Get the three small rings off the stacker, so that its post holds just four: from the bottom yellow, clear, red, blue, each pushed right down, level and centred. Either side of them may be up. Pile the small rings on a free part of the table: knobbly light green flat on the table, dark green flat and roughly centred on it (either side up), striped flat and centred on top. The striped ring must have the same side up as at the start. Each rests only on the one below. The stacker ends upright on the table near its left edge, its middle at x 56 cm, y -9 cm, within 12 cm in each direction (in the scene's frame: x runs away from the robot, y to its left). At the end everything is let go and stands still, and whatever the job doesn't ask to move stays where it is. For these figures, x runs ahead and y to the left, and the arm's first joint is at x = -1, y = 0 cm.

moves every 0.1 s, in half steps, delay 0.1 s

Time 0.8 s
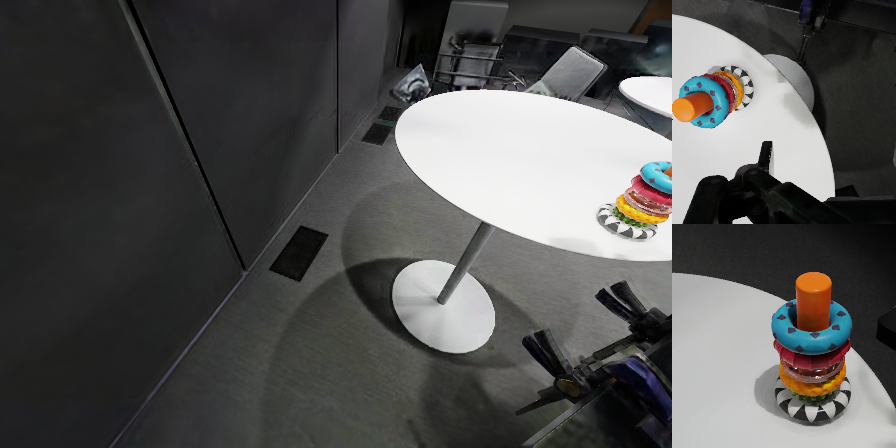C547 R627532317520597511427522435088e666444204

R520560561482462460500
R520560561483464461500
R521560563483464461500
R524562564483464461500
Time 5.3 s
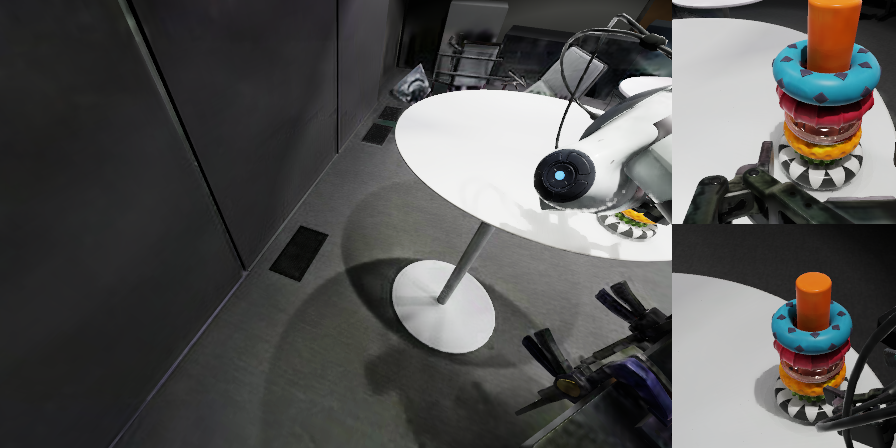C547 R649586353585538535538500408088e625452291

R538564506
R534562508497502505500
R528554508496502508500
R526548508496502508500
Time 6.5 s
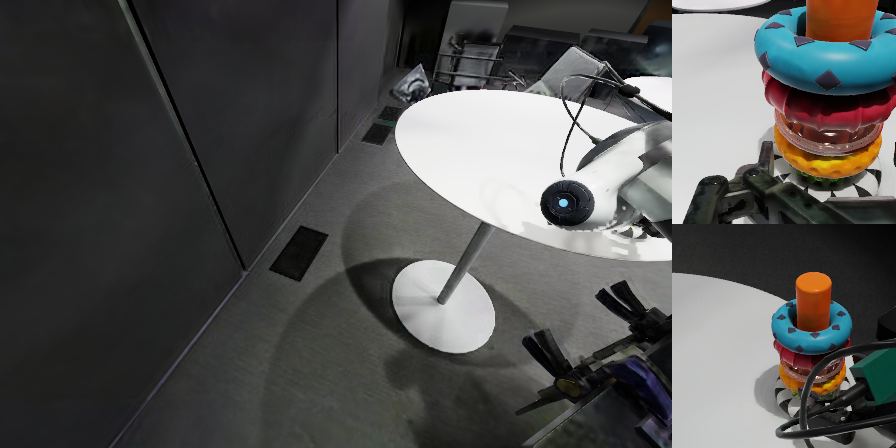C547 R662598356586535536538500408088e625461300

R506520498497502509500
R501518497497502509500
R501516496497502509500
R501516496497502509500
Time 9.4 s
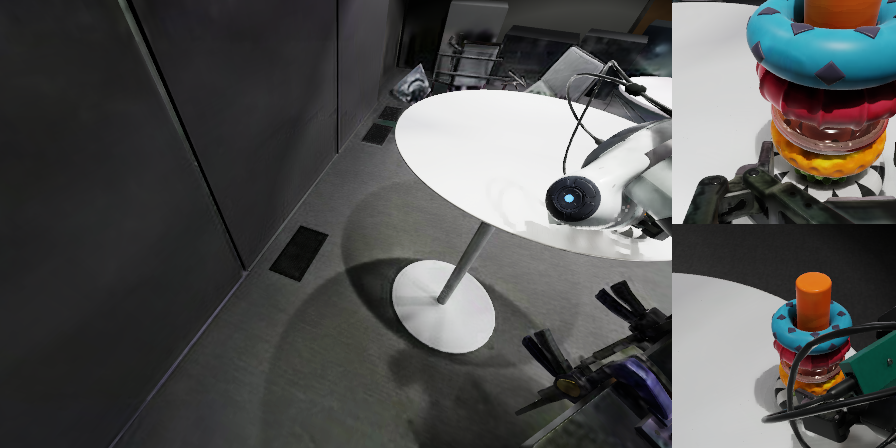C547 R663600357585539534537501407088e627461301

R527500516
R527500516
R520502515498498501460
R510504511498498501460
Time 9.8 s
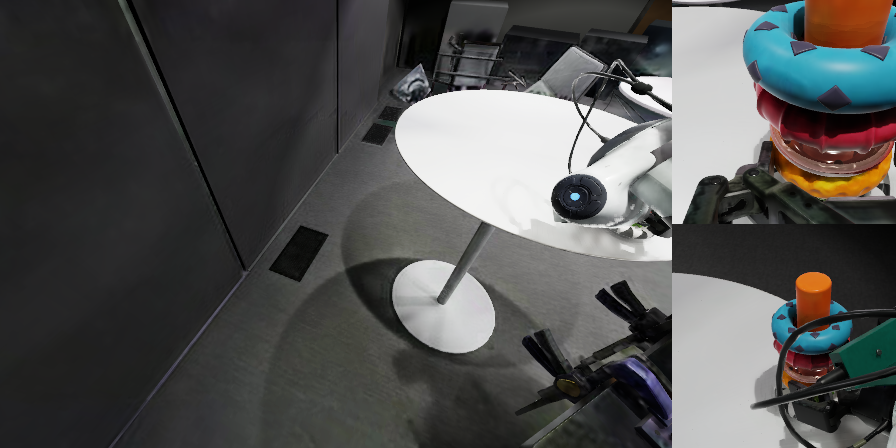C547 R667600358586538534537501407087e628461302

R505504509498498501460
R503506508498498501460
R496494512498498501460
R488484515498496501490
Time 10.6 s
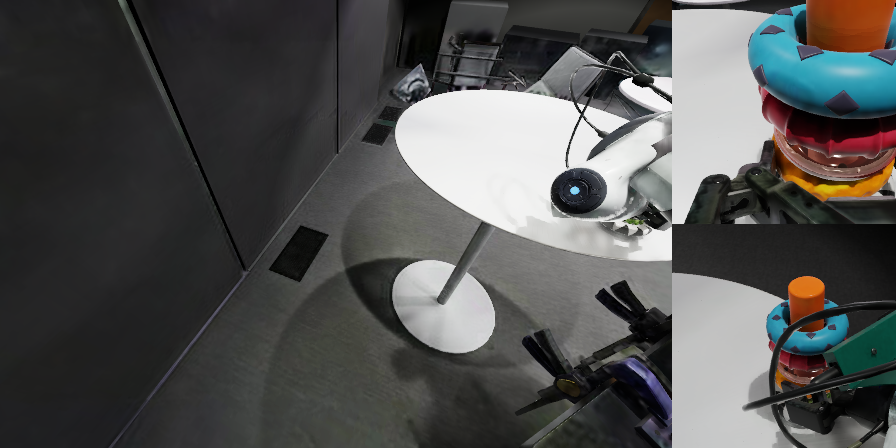C547 R665598361585539536539501408086e629460301

R422494543496482499490
R413498548496482499490
R429500541497484497490
R427504541497484497490
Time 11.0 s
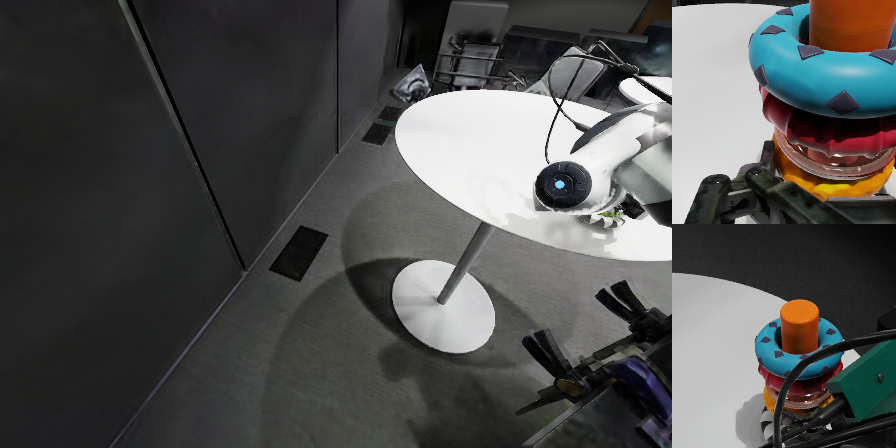C547 R653596367581540544547502412086e626460300

R424508544496482495490
R416510551496480495490
R429512545496484495490
R425512546496484495490
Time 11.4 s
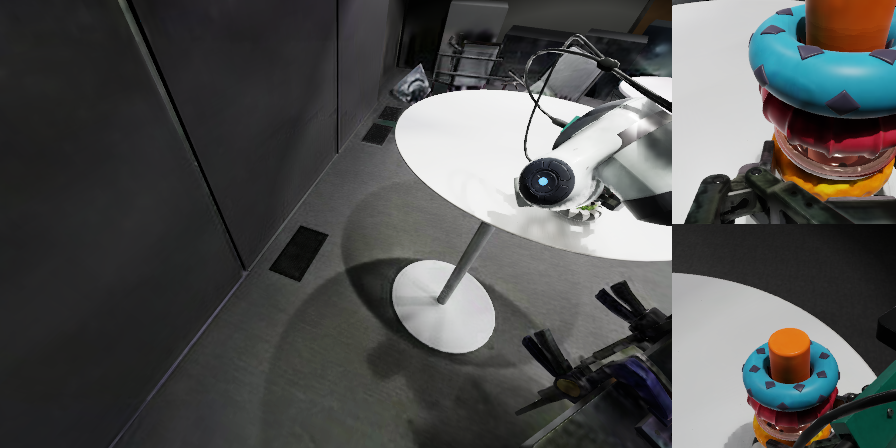C547 R643595373577540550554502416086e623460299

R422512549496482495490
R411512555498480494490
R428512543498484494490
R426514544498484494490
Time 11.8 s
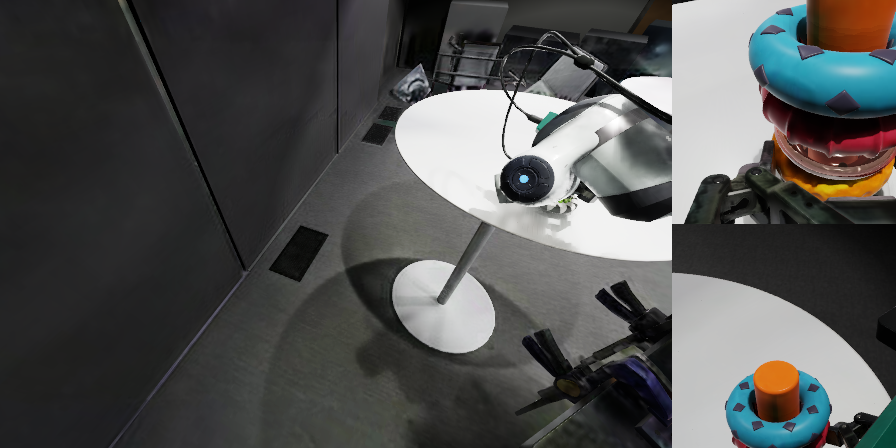C547 R633595379573540556560502420086e620462300

R422514545498482494490
R437514538498486494490
R446514533498488494490
R453514529496490495490
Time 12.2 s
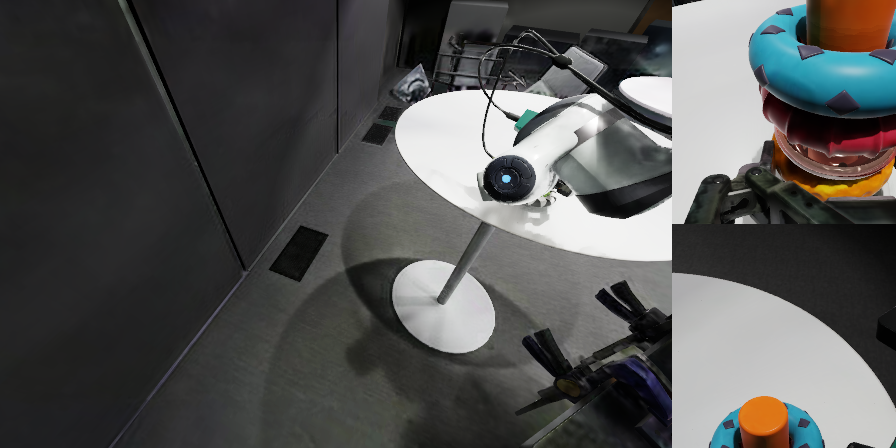C547 R624595383569540560565503424086e618464300

R468502517496492495490
R479490507496494495490
R487462500498494494490
R491434497498496494490
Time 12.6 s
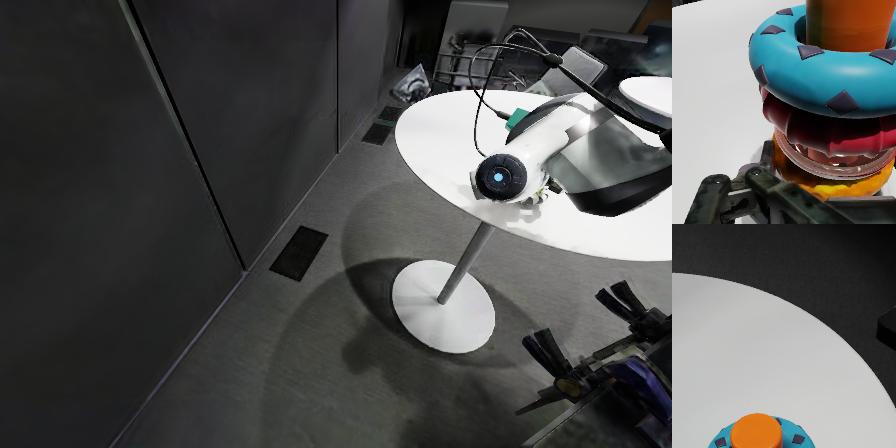C547 R620595386567540562567502426086e617465300

R492400496498496494490
R493376492
R496364487
R499362479
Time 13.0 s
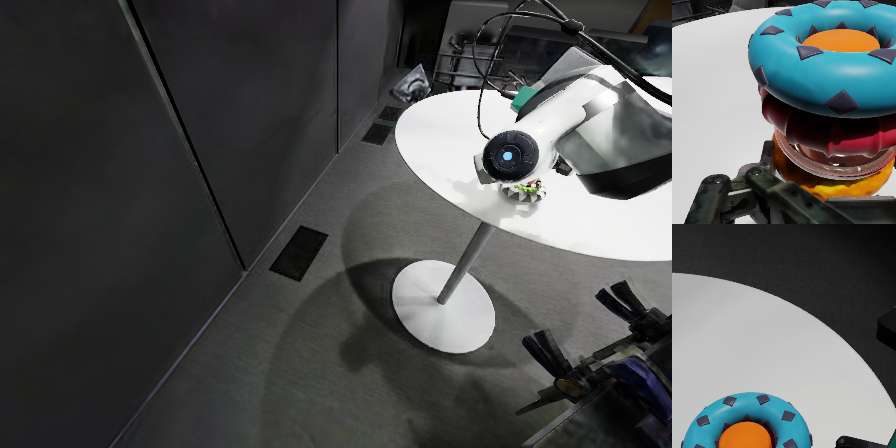C547 R619582388566538564569502427086e619458295

R502364476493502498490
R504368475493502498490
R526398458493502498490
R545426440494502500490
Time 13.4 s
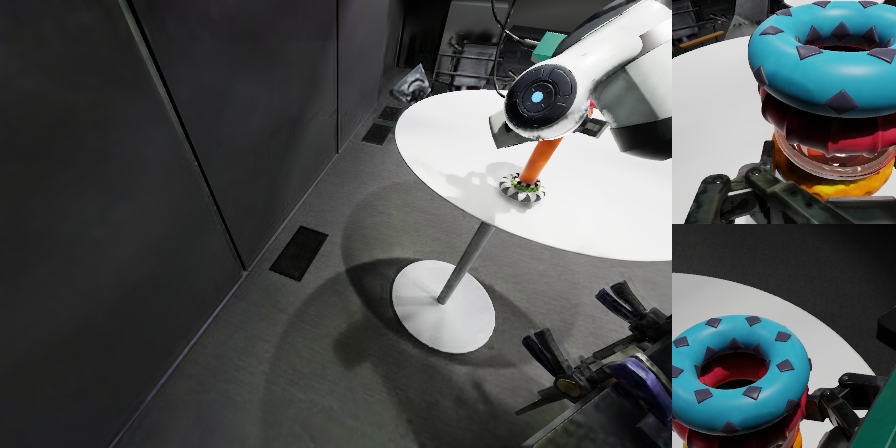C547 R619562389567537565569502428086e625448285

R554456433494502500490
R564484428492502501490
R570500426492500501490
R574510425492500503490
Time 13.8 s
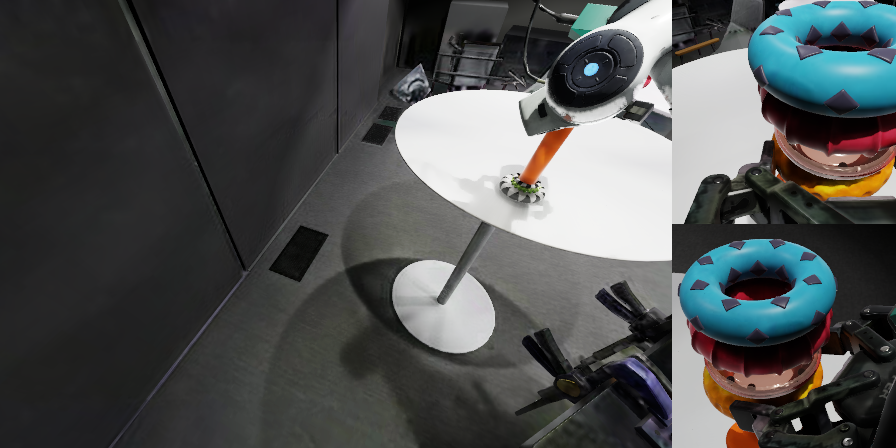C547 R626554381568537564568501427086e630442276

R558510440495498504490
R554522446
R551534449
R554548446
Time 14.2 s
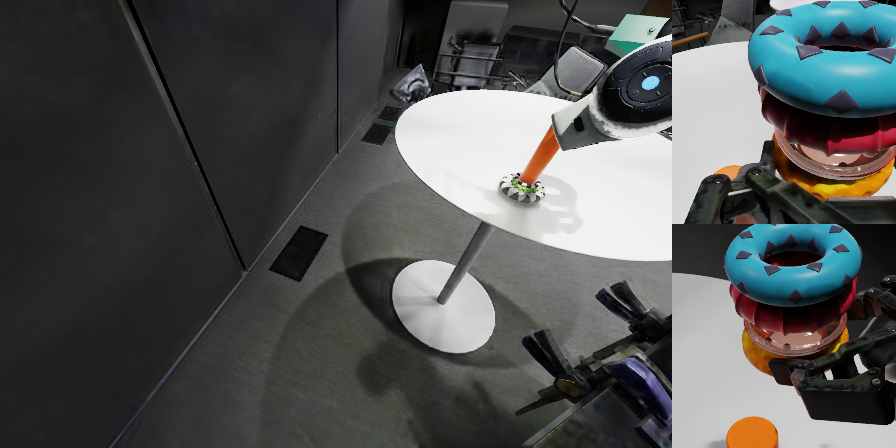C547 R635556374568538562568499426086e634439271

R543542458
R532556468
R522568478
R519586481
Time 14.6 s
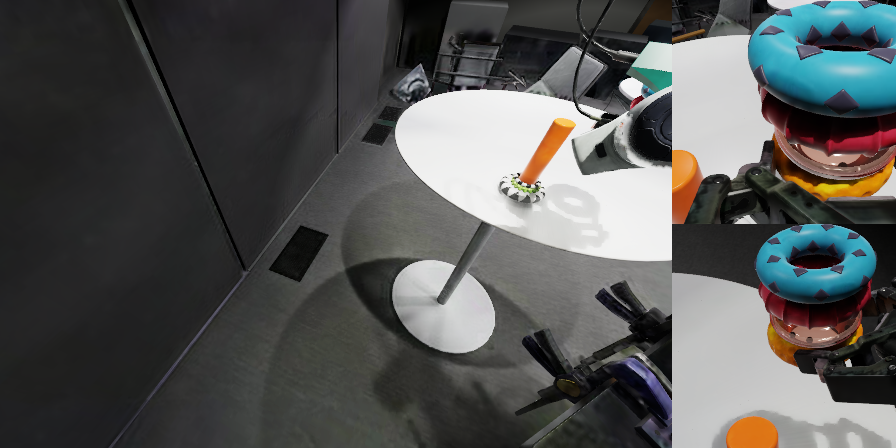C547 R643563366568538563568499427086e635439271

R515582489
R509592495
R503598503
R501606508
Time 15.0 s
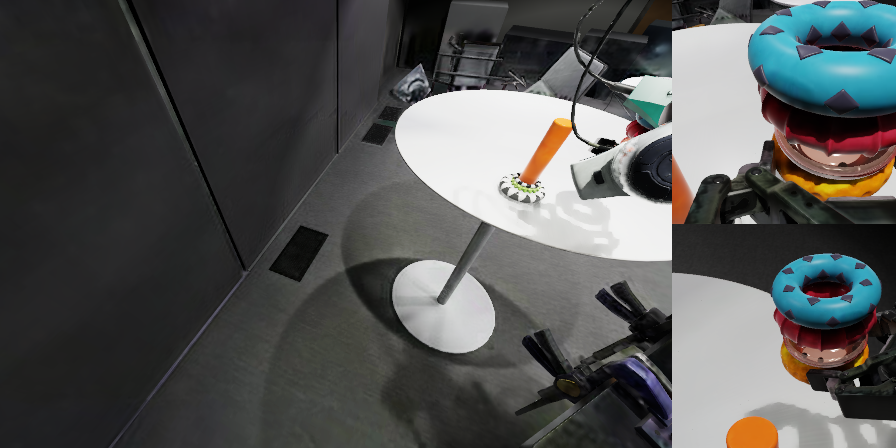C547 R646573363567539563569500428086e632442277

R498590513
R499594515
R498598518
R499602517
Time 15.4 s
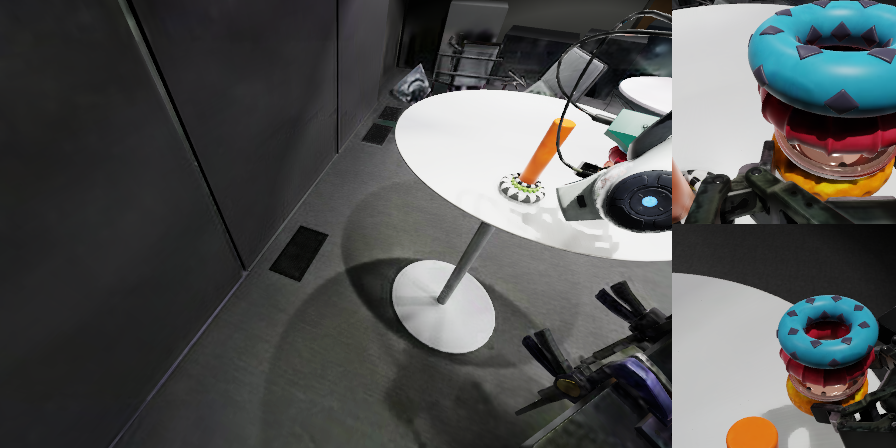C547 R646586362566541563569500428086e628448286

R499586517
R501580516
R499570517
R499562515
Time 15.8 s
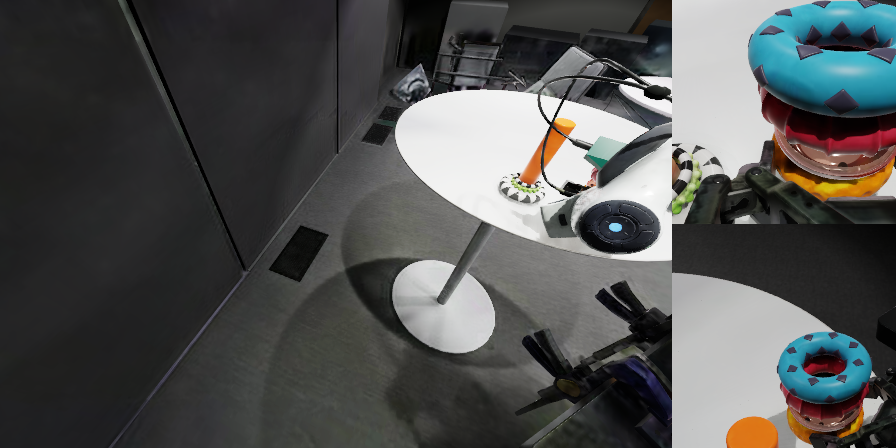C547 R646598362566541562569500427086e624456295

R500556513505500496490
R500546513505500496490
R500538513505500496490
R498532513505500496490
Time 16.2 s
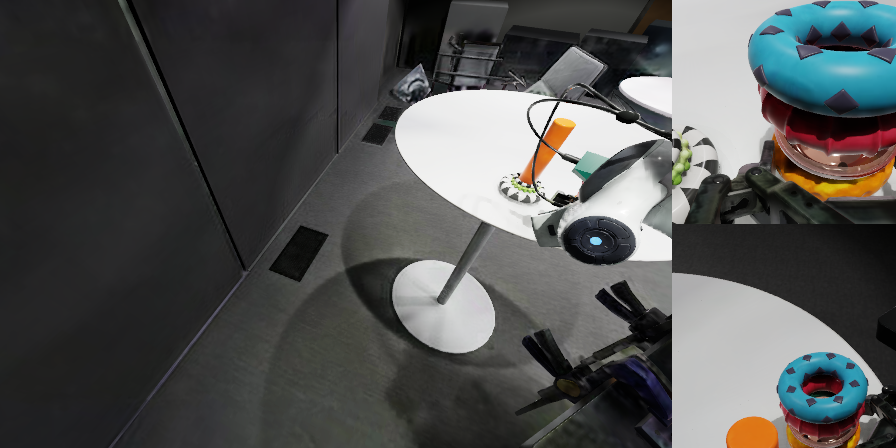C547 R646604362567542562568500427086e622461300

R499528511505500496490
R499528511505498496490
R499528509505498496490
R499526509505498496490
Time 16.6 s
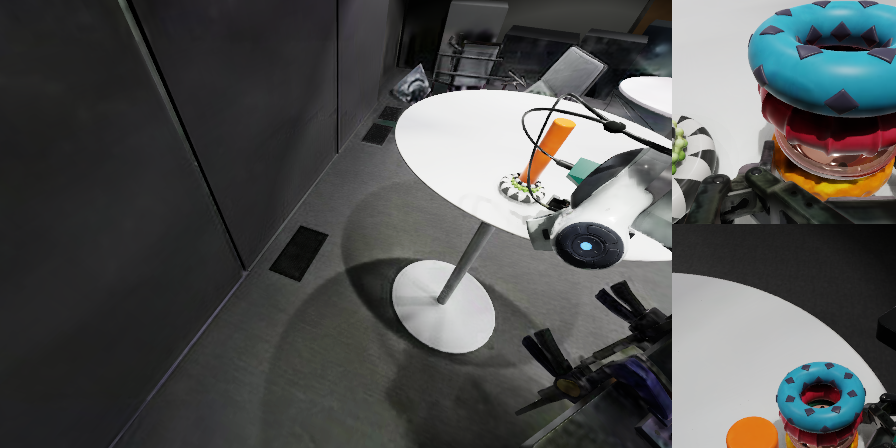C547 R646608363567542562568500427086e621465302

R499520509505498496490
R499514511505498496490
R499510509505498496490
R499510509
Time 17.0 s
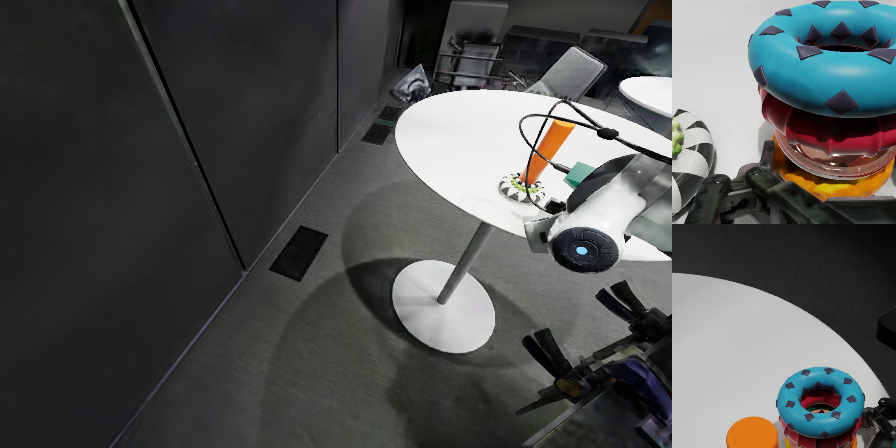C547 R646610363567541562568500427086e621466303

R498510507
R498510507
R497510505
R499508503
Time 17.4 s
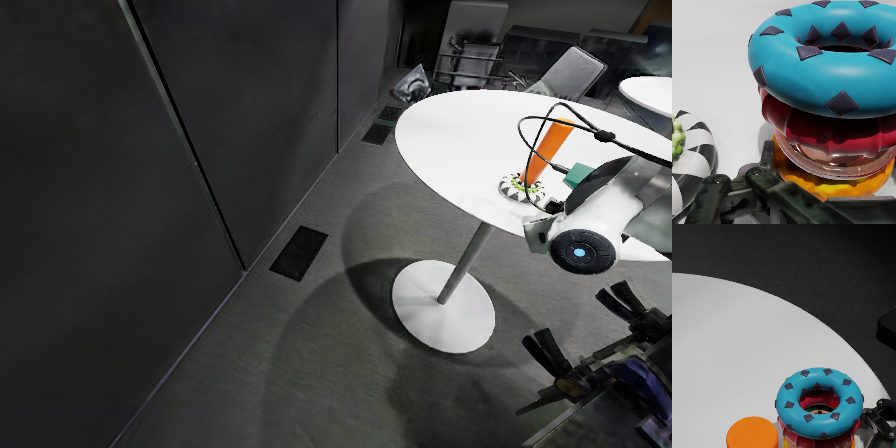C547 R646610364567540563568500427086e620467303

R498508501
R500506500
R500506500
R499506498
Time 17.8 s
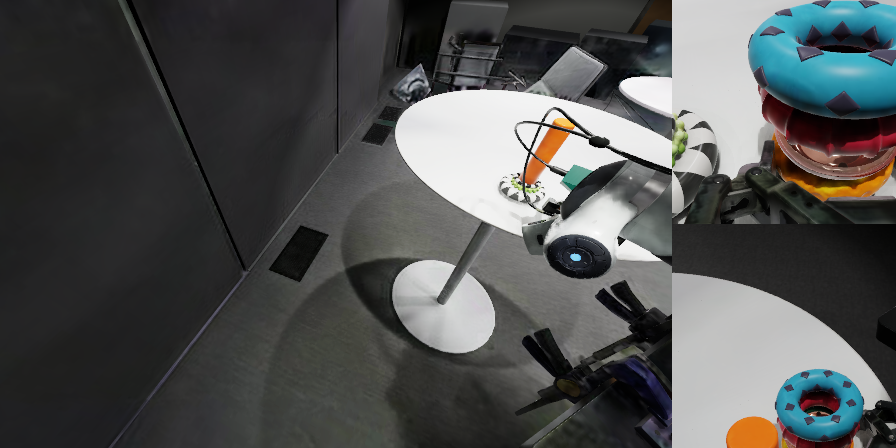C547 R646610364567538564569500428086e618468304

R499506498
R499506498
R499506498498502501514
R499504498
R499504498
R499504496
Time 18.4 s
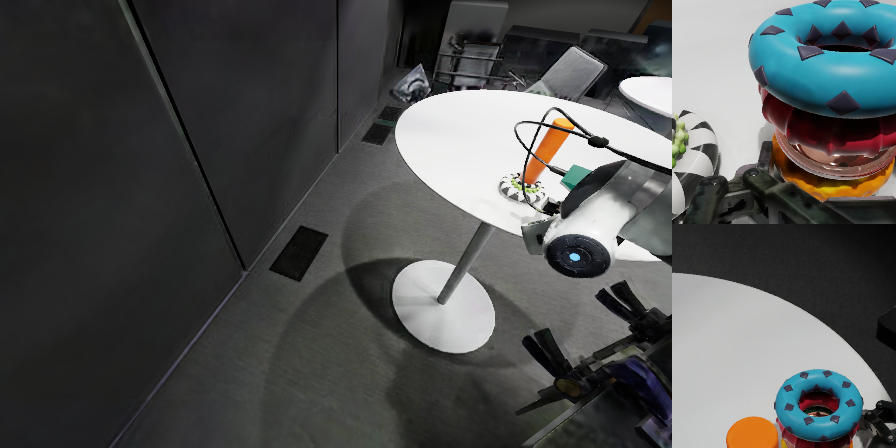C547 R646610364567538564569500428088e618468304

R489498487
R480492477
R465488463
R454484450
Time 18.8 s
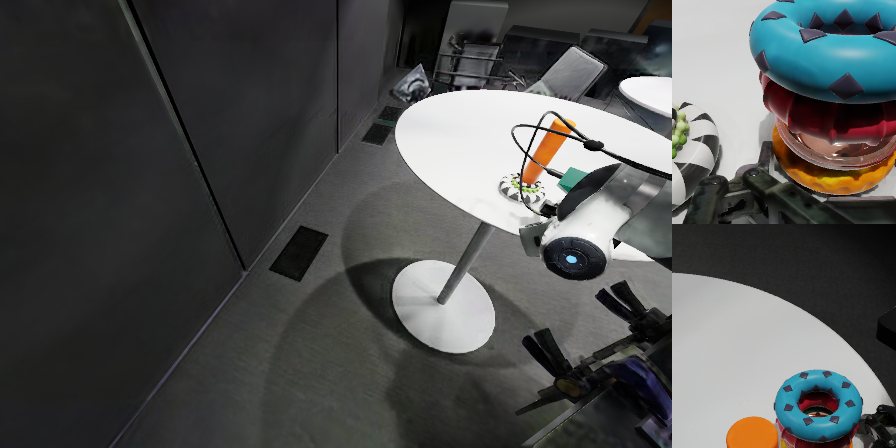C547 R644612364567538564569500428088e617469304

R440476434
R432468422
R442464427
R439458457498502501500
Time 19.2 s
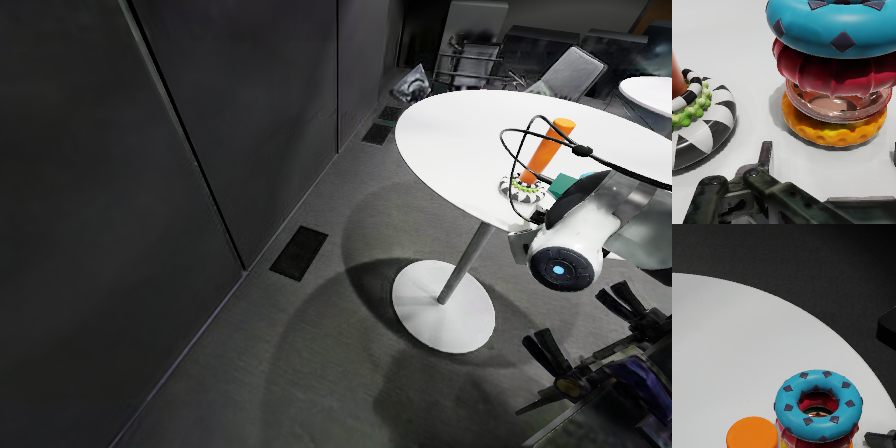C547 R635612357566539564569500428088e614469302

R437452489497502503500
R444448508
R448450534494504500500
R450458553492502501500
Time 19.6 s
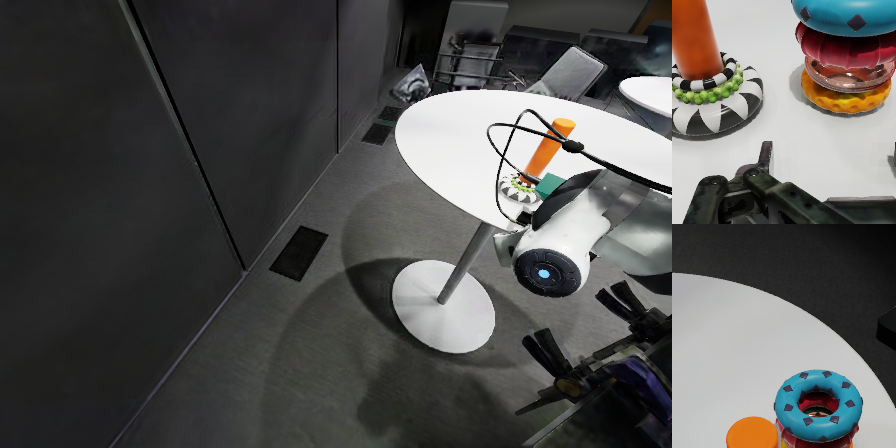C547 R625609356565542564569503428088e612467299

R453464562490502501500
R454472564488502502500
R461476560486504503500
R469480553486504503500
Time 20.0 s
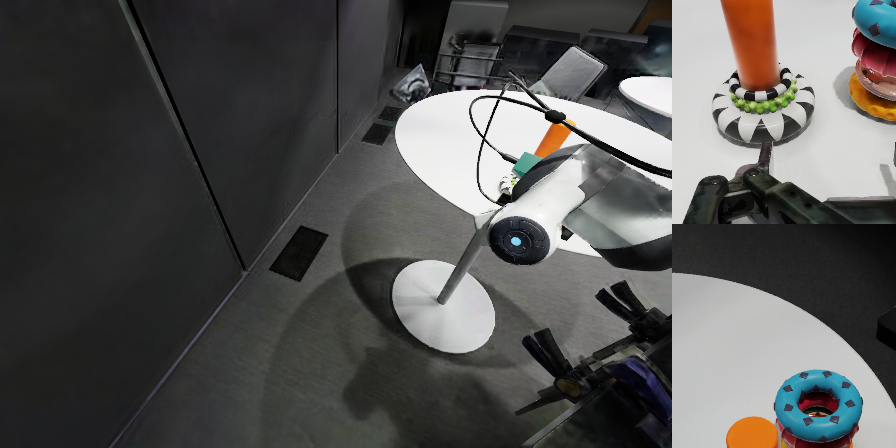C547 R616606365563544564570504429088e612466298

R477484544488504502500
R486490528489504499500
R490494520489504499500
R491496516489504499500
